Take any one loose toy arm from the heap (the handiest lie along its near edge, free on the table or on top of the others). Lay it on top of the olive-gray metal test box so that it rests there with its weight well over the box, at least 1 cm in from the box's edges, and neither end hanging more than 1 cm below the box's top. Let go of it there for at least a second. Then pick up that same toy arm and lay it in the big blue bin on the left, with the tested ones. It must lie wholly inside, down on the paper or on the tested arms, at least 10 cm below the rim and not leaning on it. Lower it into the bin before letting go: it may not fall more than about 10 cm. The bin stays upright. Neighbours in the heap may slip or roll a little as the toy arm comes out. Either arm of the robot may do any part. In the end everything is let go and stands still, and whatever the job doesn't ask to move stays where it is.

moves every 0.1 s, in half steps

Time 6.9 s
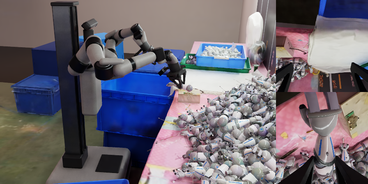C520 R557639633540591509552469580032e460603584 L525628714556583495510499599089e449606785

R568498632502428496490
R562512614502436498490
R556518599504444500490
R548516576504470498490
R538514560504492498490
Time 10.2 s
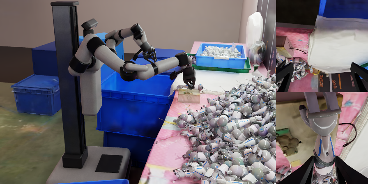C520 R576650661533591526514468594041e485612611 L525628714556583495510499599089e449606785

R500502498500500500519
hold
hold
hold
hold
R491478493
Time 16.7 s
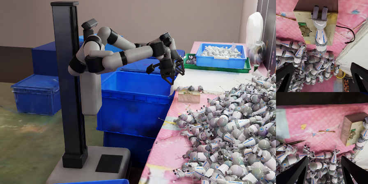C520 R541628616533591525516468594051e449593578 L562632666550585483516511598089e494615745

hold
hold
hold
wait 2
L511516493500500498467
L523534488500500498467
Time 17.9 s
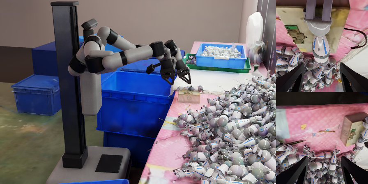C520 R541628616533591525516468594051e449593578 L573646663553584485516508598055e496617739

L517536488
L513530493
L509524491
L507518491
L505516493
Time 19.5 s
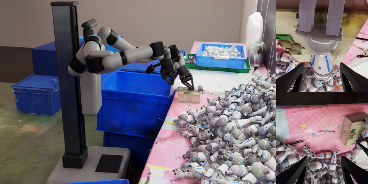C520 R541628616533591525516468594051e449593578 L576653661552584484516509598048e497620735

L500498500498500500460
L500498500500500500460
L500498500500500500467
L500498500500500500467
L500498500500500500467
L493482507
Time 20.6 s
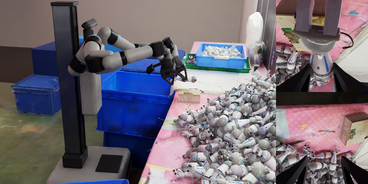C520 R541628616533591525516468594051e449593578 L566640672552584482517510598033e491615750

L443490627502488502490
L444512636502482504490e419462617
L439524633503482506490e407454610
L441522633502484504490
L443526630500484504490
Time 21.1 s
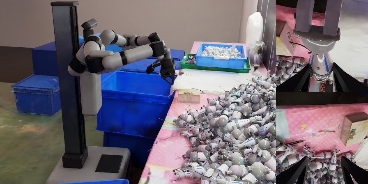C520 R541628616533591525516468594051e449593578 L551641703553584488505511599033e470604775

L441534631501484506490
L441536631503482506490
L439532633503482506490
L439530635505482506490
L442532637504482504490
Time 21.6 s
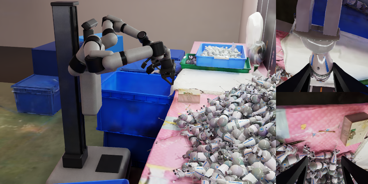C520 R541628616533591525516468594051e449593578 L536649734550587494491512599033e443574780

L445534628504484502490
L448532624504484500490e441458472
L452544616502484500490e458484486
L459552613500484498490
L466564602502490498490
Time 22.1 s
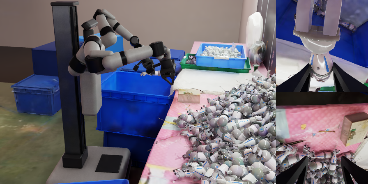C520 R541628616533591525516468594051e449593578 L523661762550587500479512597033e433564774

L458590601502490502490
L462610578500494502490
L469618566e531560531
L475628547e538578538
L481632534
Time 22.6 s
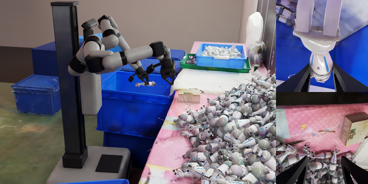C520 R541628616533591525516468594051e449593578 L514689781549587504475510596033e440576779

L492630523
L483640526
L484640522
L487638515
L489628507
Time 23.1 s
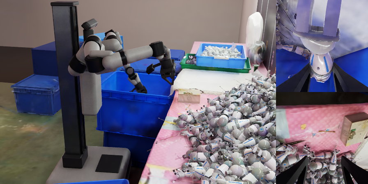C520 R541628616533591525516468594051e449593578 L512722788549587504475510596033e449601785

L488618503
L494596499
L496578498
L498560496
L498548498
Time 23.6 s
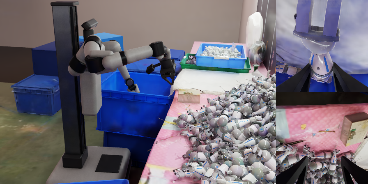C520 R541628616533591525516468594051e449593578 L511742789549587503475510596033e450621784

L498538496
L498532496
L496520498
L496508500
L498502502
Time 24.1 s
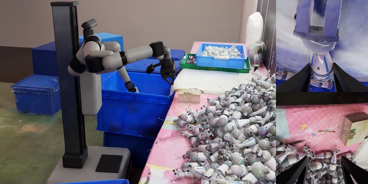C520 R541628616533591525516468594051e449593578 L511746788549587503475511596033e450626783

L498502504
hold
hold
hold
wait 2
L500500500500500500527
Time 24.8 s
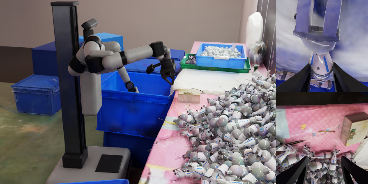C520 R541628616533591525516468594051e449593578 L511746789549587503475511596034e450626783

L500500500500500500527
L500500500500500500524
L500500500500500500506
hold
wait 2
L488478499
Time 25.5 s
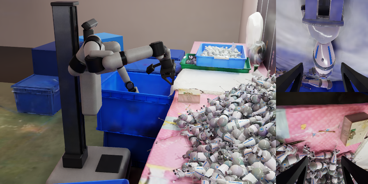C520 R541628616533591525516468594052e449593578 L511746789549587503476511596059e450624783

L474454499
L464420502
L469396509
L485368514
L489358515
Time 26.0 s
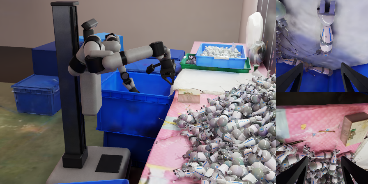C520 R541628616533591525516468594052e449593578 L501725787548588501477512597059e447602785

L493354511
L495356511
L494364505
L492372505
L492396503
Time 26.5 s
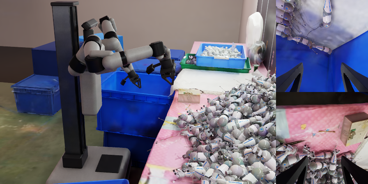C520 R541628616533591525516468594052e449593578 L499693788549587503476510597059e440574778

L494414503
L494436499
L495446494
L496470498e473484489
L500488496e482496498
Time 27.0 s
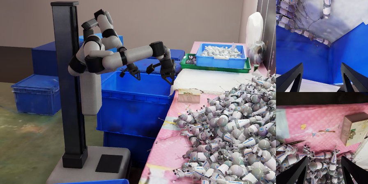C520 R541628616533591525516468594052e449593578 L498680788549587503475511596059e433564772

L501498494
L504498500
hold
hold
hold
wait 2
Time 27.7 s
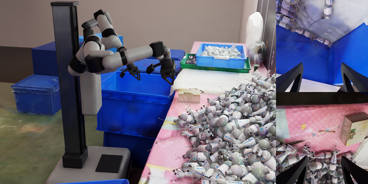C520 R541628616533591525516468594052e449593578 L498680787549587503475511596059e433564772

hold
hold
hold
hold
hold
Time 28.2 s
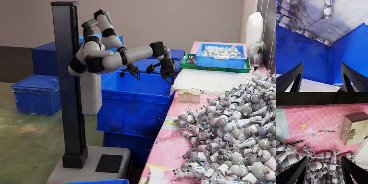C520 R541628616533591525516468594052e449593578 L498680787549587503475511596059e433564772

hold
hold
hold
hold
hold
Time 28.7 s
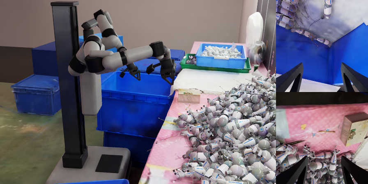C520 R541628616533591525516468594052e449593578 L498680787549587503475511596059e433564772

done
